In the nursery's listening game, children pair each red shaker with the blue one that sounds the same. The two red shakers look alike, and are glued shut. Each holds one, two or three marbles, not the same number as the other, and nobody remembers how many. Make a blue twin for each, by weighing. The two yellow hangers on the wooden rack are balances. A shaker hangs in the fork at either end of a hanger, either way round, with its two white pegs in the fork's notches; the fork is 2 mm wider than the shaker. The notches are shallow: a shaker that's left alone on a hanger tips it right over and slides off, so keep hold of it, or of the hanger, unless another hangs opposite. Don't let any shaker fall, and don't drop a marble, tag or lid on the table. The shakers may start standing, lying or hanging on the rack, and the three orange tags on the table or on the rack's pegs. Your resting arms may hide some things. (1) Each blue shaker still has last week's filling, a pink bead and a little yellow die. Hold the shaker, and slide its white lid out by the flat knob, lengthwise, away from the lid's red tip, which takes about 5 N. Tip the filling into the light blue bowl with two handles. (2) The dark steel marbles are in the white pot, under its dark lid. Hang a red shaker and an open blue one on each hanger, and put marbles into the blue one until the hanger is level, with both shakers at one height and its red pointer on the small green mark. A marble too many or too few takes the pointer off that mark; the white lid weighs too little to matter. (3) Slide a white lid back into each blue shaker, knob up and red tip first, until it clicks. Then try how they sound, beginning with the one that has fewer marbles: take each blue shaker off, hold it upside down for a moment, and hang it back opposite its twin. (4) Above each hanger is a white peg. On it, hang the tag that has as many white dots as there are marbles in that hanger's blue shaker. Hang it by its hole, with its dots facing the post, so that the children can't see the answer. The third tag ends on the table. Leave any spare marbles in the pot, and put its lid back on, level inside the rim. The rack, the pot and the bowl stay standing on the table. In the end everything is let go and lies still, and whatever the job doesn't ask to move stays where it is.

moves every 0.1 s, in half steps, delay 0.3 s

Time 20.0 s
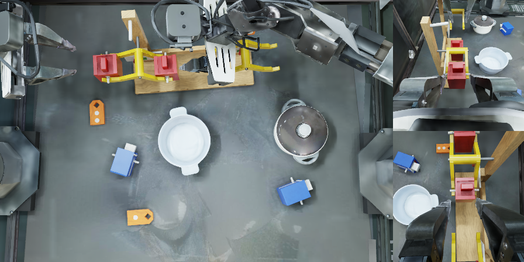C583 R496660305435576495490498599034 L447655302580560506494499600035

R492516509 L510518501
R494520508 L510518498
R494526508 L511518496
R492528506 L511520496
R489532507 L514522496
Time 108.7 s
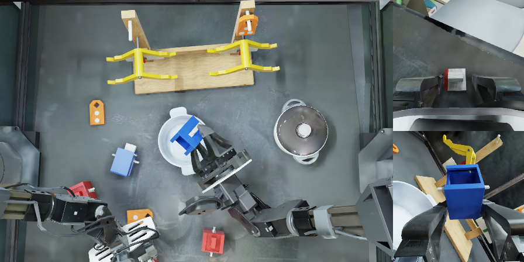C583 R502680273442501581545417533040 L471708200534570438588500548041

R494496495565500417490 L484454541498506496518
R494494495565500417490 L478454544500516494518
R494494495564498415490 L473456550501518496510
R494494495564498415490 L468460554503518497500
R495496496564500415490 L463466556506516500500
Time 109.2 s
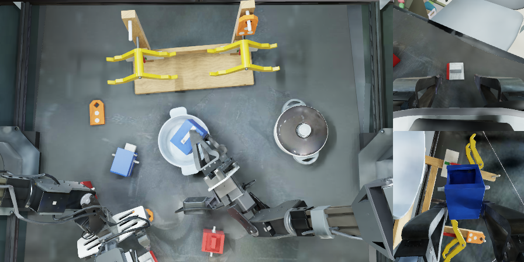C583 R502679274442500581475405482040 L468700206533570437589499546049

R497496497565500414490 L462468554507514501500
R497498497541500446490 L461474556510510501500
R498500499517498477490 L459476557510508501500
R500500497505498494490 L457480558510504503500
L457484558512502505500
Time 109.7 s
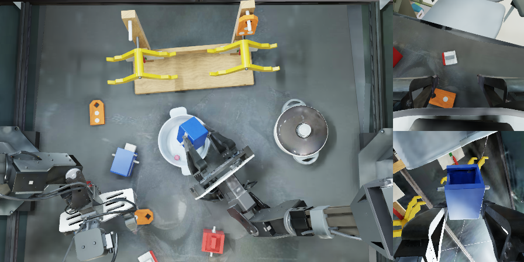C583 R501678273441499581424467444040 L459692218524572435595497532058

L455486556513500506500
L457488558513498506500
R498498499473498535490 L455490556513494506500
R498500499445498574490 L455490556513492506500
R498498499427500595490 L453492555516488506500
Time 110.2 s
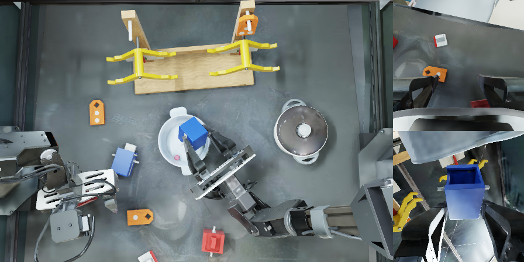C583 R501678273441499580423473443040 L449688230519578441596497526058

R497498497424500598490 L452494556516486506500
R494496498425498601490 L452498554515482504500
R494494498423498603490 L452500554512478505500
R493492496423498603490 L461506537500480503500
R493488496422498604490 L471512525490484499500
